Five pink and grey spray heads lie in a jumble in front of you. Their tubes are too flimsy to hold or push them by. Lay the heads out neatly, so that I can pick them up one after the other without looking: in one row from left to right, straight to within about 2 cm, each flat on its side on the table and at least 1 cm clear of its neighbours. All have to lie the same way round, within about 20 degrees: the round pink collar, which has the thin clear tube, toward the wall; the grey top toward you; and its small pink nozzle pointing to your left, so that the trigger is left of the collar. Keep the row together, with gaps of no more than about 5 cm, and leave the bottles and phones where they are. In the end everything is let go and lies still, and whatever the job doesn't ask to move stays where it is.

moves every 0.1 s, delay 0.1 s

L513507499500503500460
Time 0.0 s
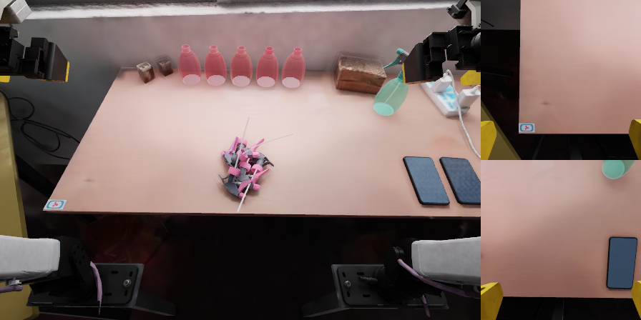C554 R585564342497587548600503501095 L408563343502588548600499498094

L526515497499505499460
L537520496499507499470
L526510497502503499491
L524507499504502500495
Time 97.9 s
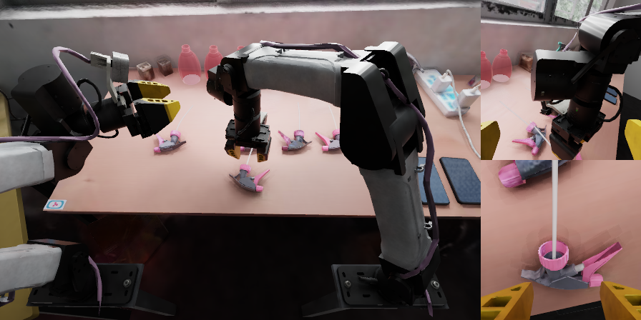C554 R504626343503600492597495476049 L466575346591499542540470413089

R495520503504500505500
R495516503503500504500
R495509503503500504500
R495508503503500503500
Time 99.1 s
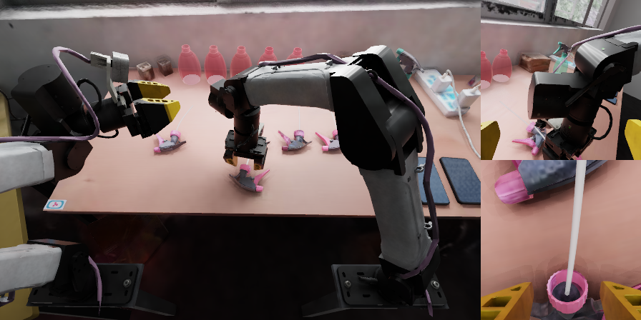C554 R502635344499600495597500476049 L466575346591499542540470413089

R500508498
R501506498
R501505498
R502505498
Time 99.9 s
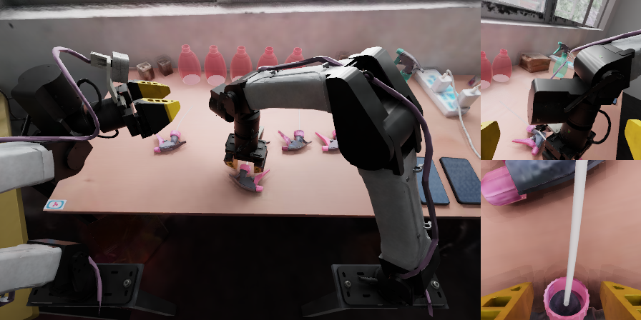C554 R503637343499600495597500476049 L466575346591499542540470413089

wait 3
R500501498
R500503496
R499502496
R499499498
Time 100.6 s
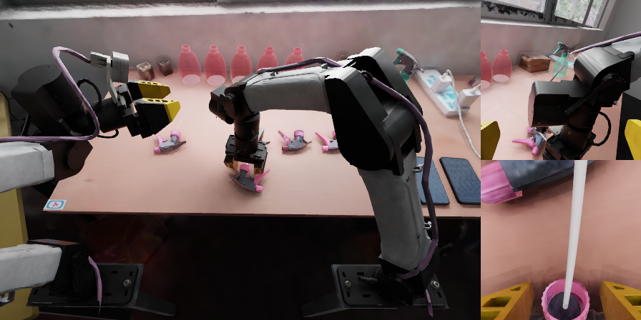C554 R503639342500600494597499476049 L466575346591499542540470413089

R498497501
R499497502
R499497502
R499497501
R499497501
R499497501
R499497501
R499497501
R499497501
R499497501
R499497501
R500497501
R500497501
R500497501
R499497501
R500497501
R500498501
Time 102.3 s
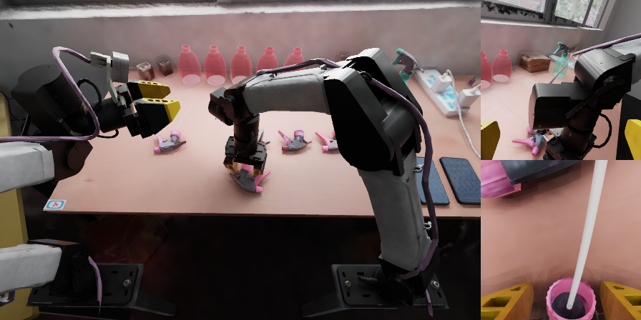C554 R502639342499600495597499476049 L466575346591499542540470413089

hold
hold
hold
hold
R500500500500500500460
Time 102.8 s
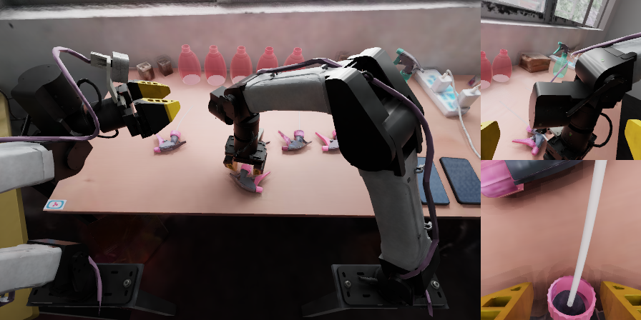C554 R502638342499600495597500476049 L466575346591499542540470413089

R500500500500500500460
R500500500500500500470
R500500500500500500470
R500500500500500500470
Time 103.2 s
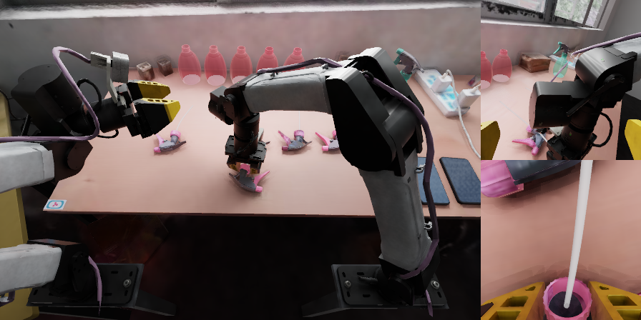C554 R502638342499600495597500476031 L466575346591499542540470413089

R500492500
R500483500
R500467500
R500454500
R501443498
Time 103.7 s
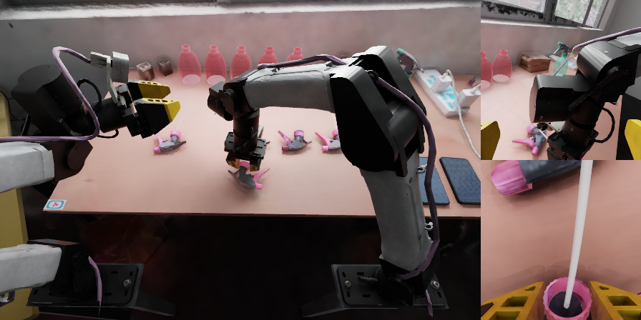C554 R501631343498600496597501476031 L466575346591499542540470413089

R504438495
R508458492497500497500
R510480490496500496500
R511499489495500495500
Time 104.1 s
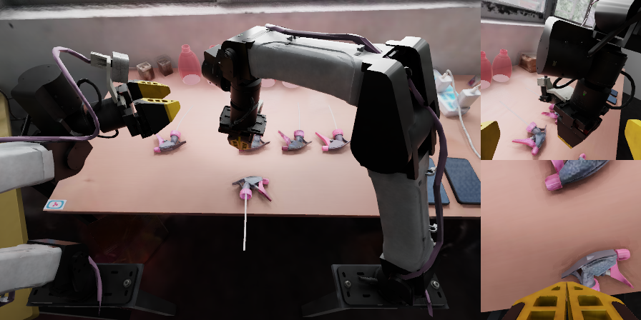C554 R500615344495600499597505476000 L466575346591499542540470413089

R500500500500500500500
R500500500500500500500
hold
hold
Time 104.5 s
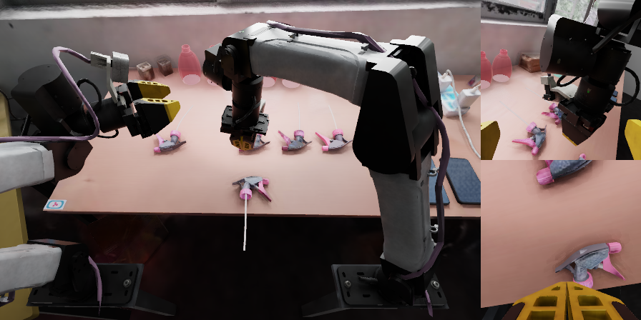C554 R501615343496600498597503476000 L466575346591499542540470413089

hold
R500500500501476501540 L489501496498499502500
R500500500501453501540 L478502491496497504500
R500500500502434502528 L475504491494495507500
R500500500502424502500 L478508492491495510500
R500500500503418502500 L482515495487495513500
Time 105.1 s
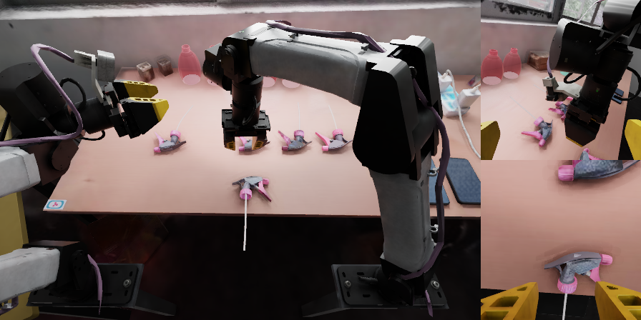C554 R501615344496600497599505516042 L460574345588503547546471416089

R500500500503415502500 L480521496484494514500
R499500500503414502500 L477525496482491516500
R499500500503414502500 L475528496480490518500
R499500500503413502500 L473529496480489519500
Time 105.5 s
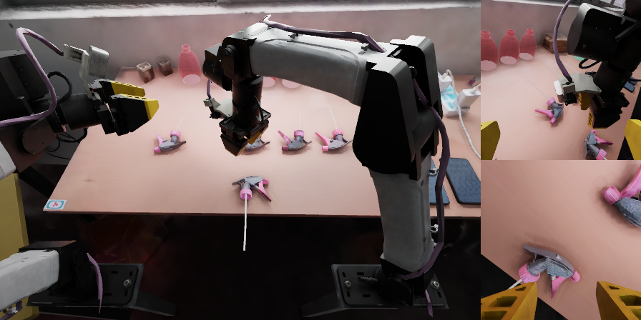C554 R501615344496600496558506581043 L454575345583519553556468424089

R499500500503413502500 L472529495480488520500
R499500500503413503500 L471532495479488520506
R499500499502413503500 L471532495478488520506
R499500499502412503500 L470531495479488520500
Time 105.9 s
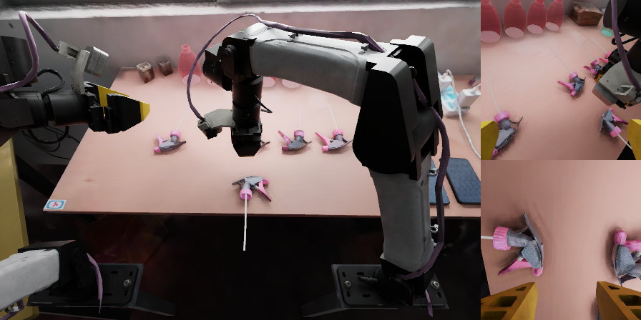C554 R501615345497600495481505598043 L446580346570542557570469436093

R499500499502412503500 L469529495479487520500
R498500487501430498500 L469527495480487520500
R497500476500448494500 L468525495480487520500
R496500465500461490500 L468524495480487520500
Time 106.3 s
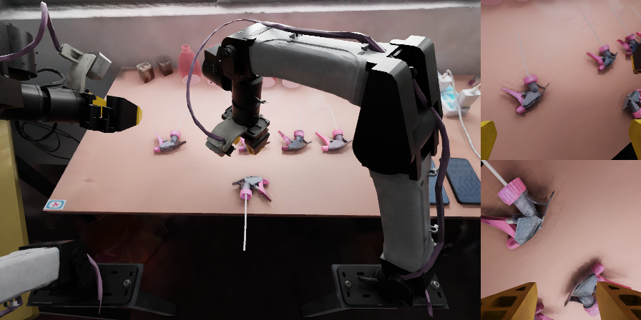C554 R500614344499600496419502559043 L438586346553564556583473452094

R499501459499469486500 L468524494480487520500
R505503461498475485500 L470522494481488519500
R509504467498480485500 L474520493483490517500
R511503473498484486500 L478516493485491514500
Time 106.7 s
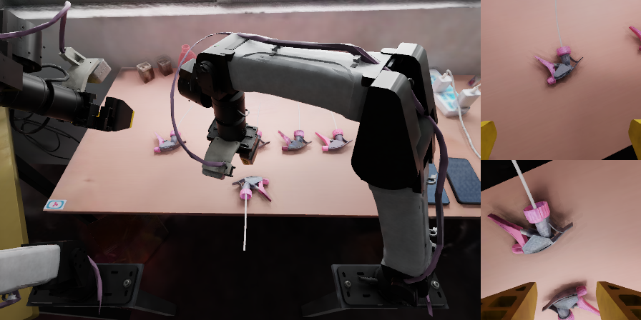C554 R495614333508600499405508530043 L429591347532581549593484466094

R512502481498489489500 L485512493489493509500
R511502483498491490500 L487510493491494508500
R511502484498492491500 L489509494492495506500
R510502483498492491500 L490508496492495506500
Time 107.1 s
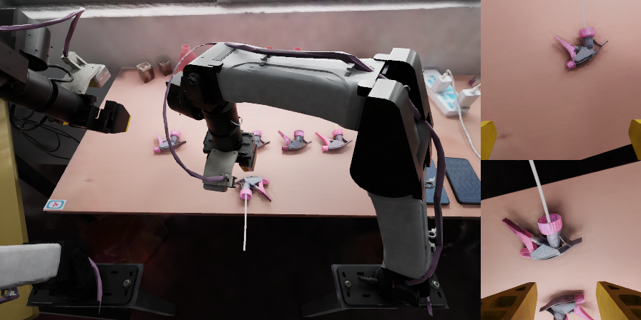C554 R495614328516599501403515520043 L424594346519588543596492474094

R509502483498492491500 L491507496492495505500
R509502484498493491500 L492506496492496505500
R510502485498493491500 L492506496493496505500
R510503485498493491500 L492507496493496505500
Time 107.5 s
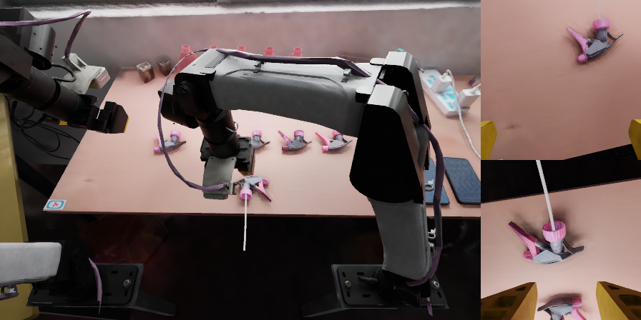C554 R495614325519598502403518514043 L421595347513591540597496477094

R510503488498494492500 L494506495494497503500
R510503491497496493500 L497505495495498502500
R511503493497497494500 L499503496496498501500
R511503494497498494500 L499503496496499500500
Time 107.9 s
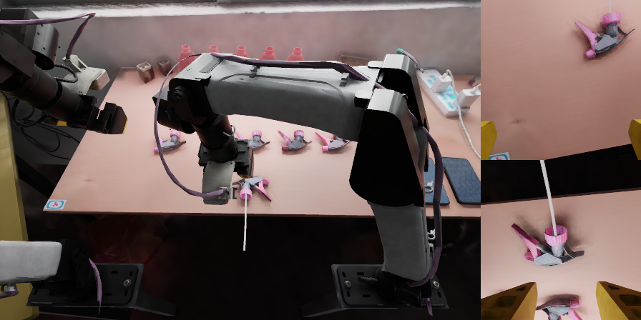C554 R495613323520598503403520511043 L420596346510592538598499479094

R511504494497498494500 L500503496496499500500
R511504494497498494500 L500503496496499500500
R509503495498498495500 L500503497497499500500
R506502496498499496500 L500502498
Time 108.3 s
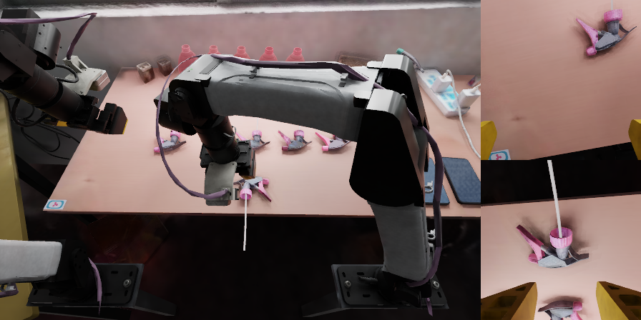C554 R496614322523597502403523509043 L420596346509593536598498480094

R503502498
R501502499
R499502499
R499502500
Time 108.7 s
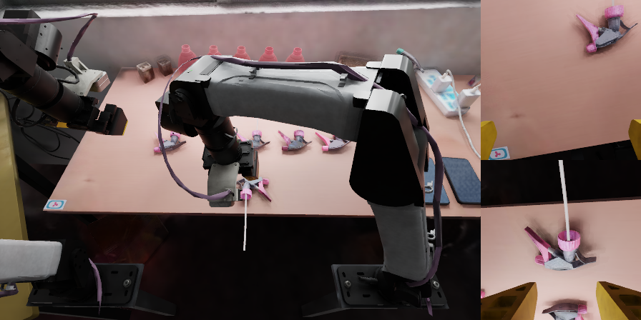C554 R498614321525597501404525509043 L420597345509593535598498480094

R498502500
R499502501
R499502501
R499502501
R499502501
R499502501
R499502501
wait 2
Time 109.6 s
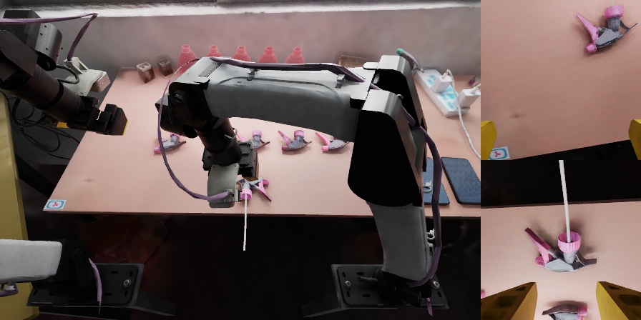C554 R498614321526597501404526509043 L420597345509593535598498480094

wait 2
R501514502
R503529503
R506541503
R505541504500499500500
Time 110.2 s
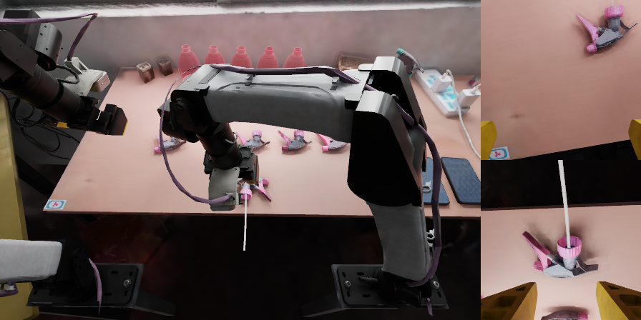C554 R499621320528596500404528508043 L420597345509593535598498480094

R502534506
R500529507502500503500
R502525506
R501517505
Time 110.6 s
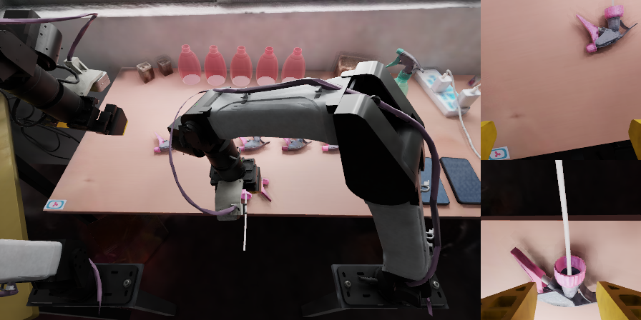C554 R500629321528596500404528507043 L420597345509593535598498480094

R501515505
R502514504
R504515503
R505515502
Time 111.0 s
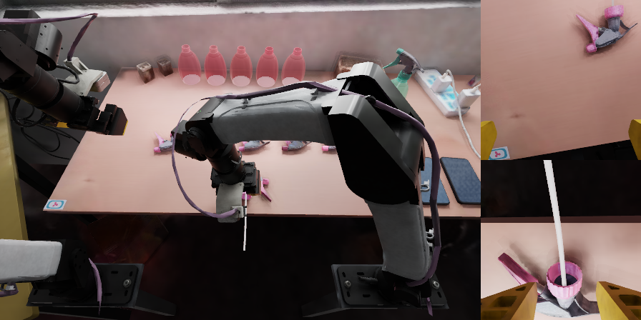C554 R500632321526597501404526508043 L420597345509593535598498480094

R504512502
R505512502
R505513502
R505512502
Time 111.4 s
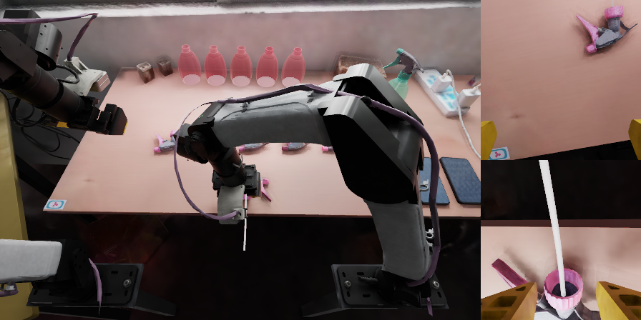C554 R501635322526597501404526508043 L420597345509593535598498480094

R504509502
R503506502
R504505501
R504505501
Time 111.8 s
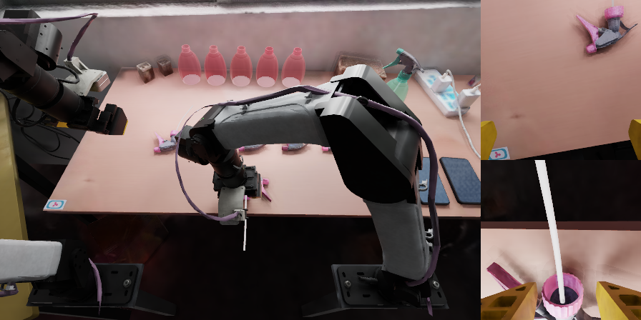C554 R501636322526597501404526508043 L420597345509593535598498480094

R504505501
R504504501
R502502501
hold
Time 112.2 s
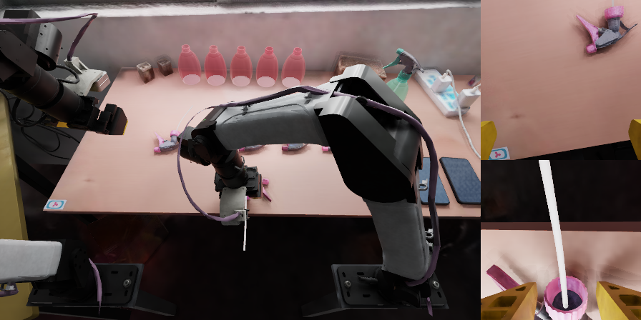C554 R502637322526597501404526508043 L420597345509593535598498480094

hold
hold
R500500500500500500460
R501500500499500500460
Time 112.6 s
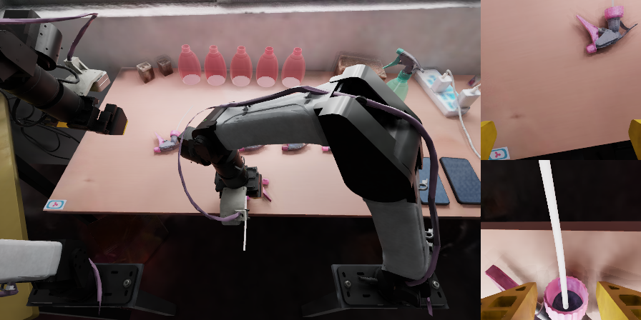C554 R502637322526597501404526508031 L420597345509593535598498480094

R501500499499500500470
R500500499500500500470
R500500499500500500470
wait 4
R500493499
R500487500
R500477502500502500490
R499469504501504500490
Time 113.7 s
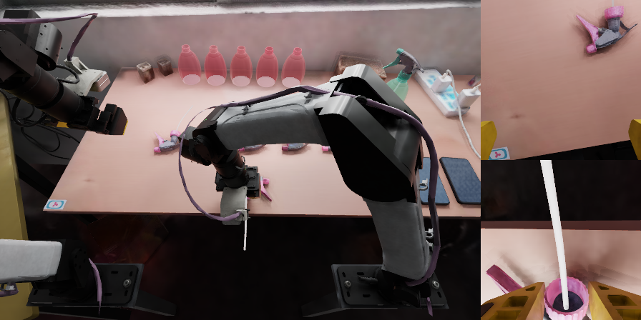C554 R502637322527596500404527508031 L420597345509593535598498480094

R496459511502508501490
R496455516504512501490
R497451524504516500490
R498452528504518499490
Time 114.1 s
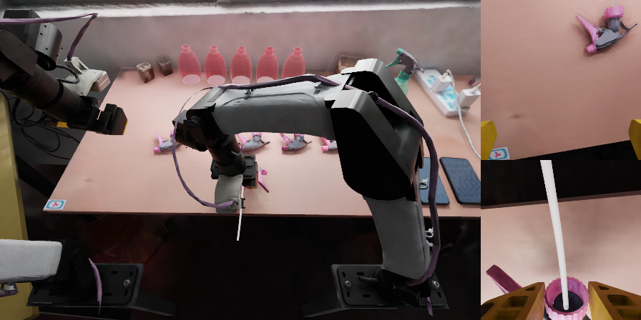C554 R499627326524597502404524514031 L420597345509593535598498480094

R502468519501514497490
R508485506499509495490
R512496495497504494490
R508497495498502495490
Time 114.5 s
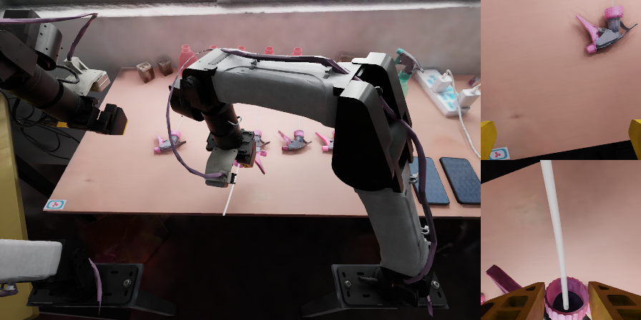C554 R499618333524597501406523527031 L420597345509593535598498480094

R504497497499502497490
R503497498
R500497500
R499497501
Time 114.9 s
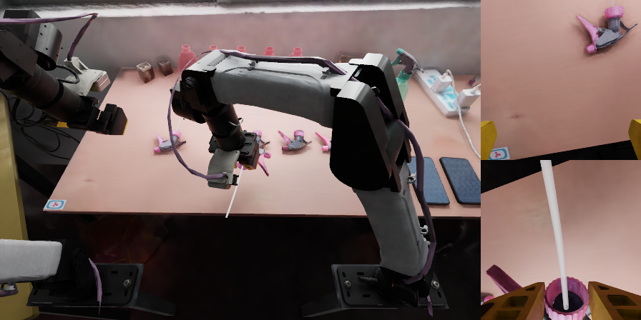C554 R500618333526596499408526528031 L420597345509593535598498480094

R499498501
hold
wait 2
R499500500506522501490
R499500500512545502490
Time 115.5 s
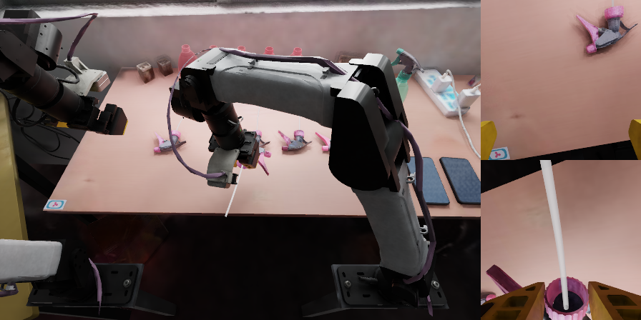C554 R500617333526596499409525532031 L420597345509593535598498480094

R499500500517563502490
R499500500519573502490
R499500500520578503490
R499500499521580503490
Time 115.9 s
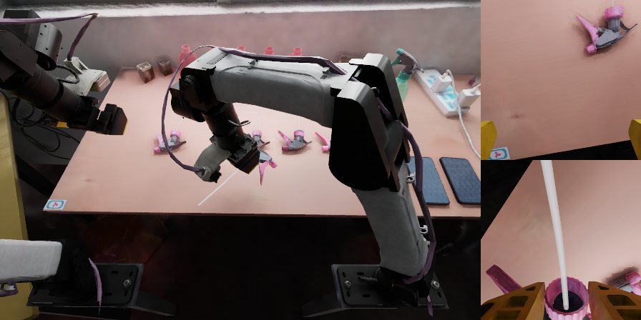C554 R500617333525597499447515584031 L420597345509593535598498480094

R498500500521582503490
R498500500521582503490
R498500500521583503490
R498500500522583503490
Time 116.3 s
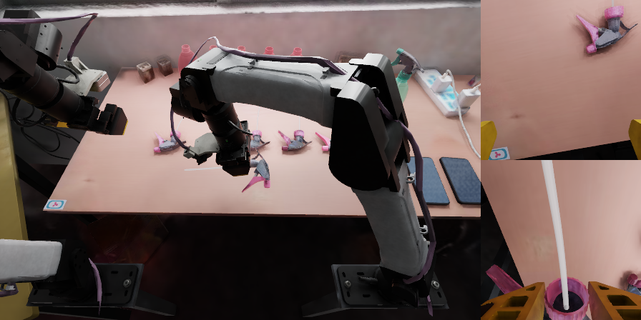C554 R501617333524597500512497599031 L420597345509593535598498480094

R491502514515567507490
R484504527509550512490
R478505538505537517490
R477506544503531519490
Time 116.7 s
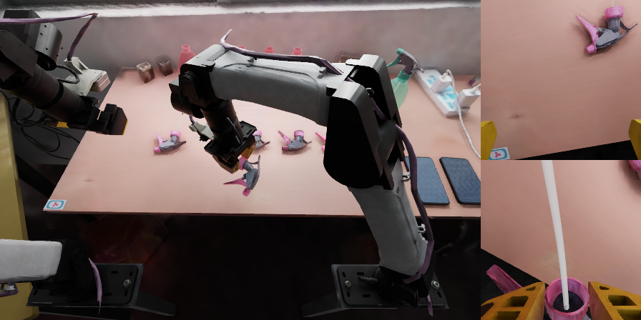C554 R499617337518598499571488569031 L420597345509593535598498480094

R474506544502527520490
R469506543502523521490
R468506542502522522490
R468505543502522522490
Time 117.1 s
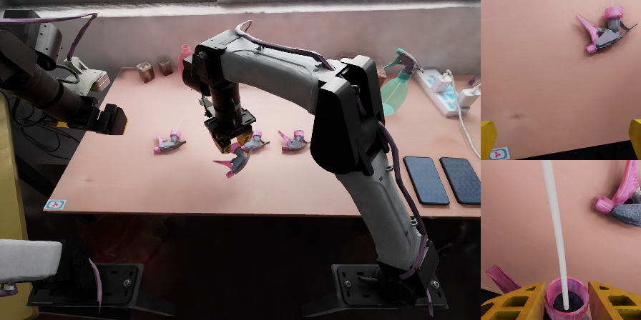C554 R494619349505600498586497551031 L420597345509593535598498480094

R469504545502522522490
R468503547502522523490
R469506546502522523490
R469508546502522523490
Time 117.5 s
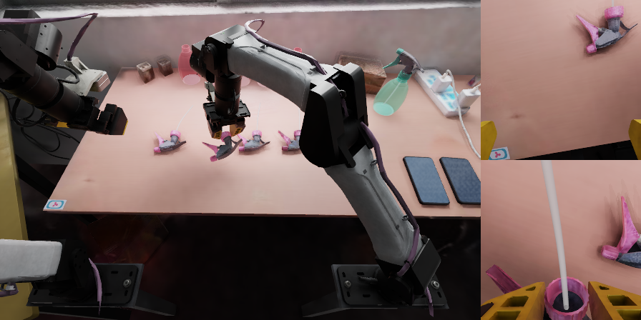C554 R488622361487599500594512531031 L420597345509593535598498480094

R475505534503515518490
R476509530504514517490
R478510526504512516490
R480513526504512516490
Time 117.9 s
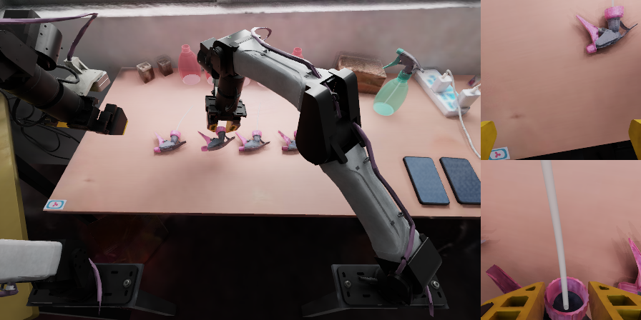C554 R484627369476597502596523514031 L420597345509593535598498480094

R480502524506509514490
R484499523507506512490
R486497519507503510490
R489501515505501508490
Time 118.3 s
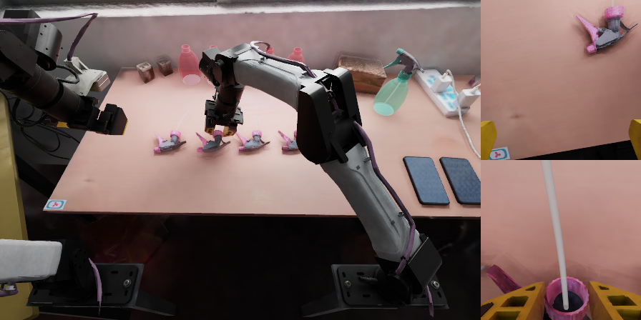C554 R481633372470595504595529505031 L420597345509593535598498480094

R491501513505501508490
R491501513505501507490
R492501512505501507490
R491496513506500507490
